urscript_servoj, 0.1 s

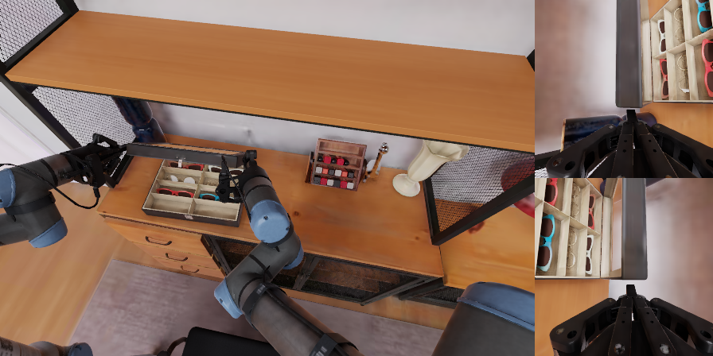R joints -33 -127 -92 7 63 -64, 653 75 232, 79 39 -47, 50 3 87, 0. L joints -64 -102 -131 16 51 103, 628 451 234, 83 -29 -47, -50 -4 -86, 0. Camera 217 -73 855, 52 10 -85, 19 -98 0
servoj([-0.5680, -2.2156, -1.5997, 0.1167, 1.0927, -1.1161]) # right
rq_move(254) # right
servoj([-1.1193, -1.7862, -2.2798, 0.2778, 0.8905, 1.8000]) # left
rq_move(254) # left

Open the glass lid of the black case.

servoj([-0.5489, -2.1988, -1.6371, 0.1319, 1.0775, -1.1034]) # right
servoj([-1.1086, -1.7681, -2.3186, 0.2959, 0.8820, 1.8093]) # left
rq_move(255) # left
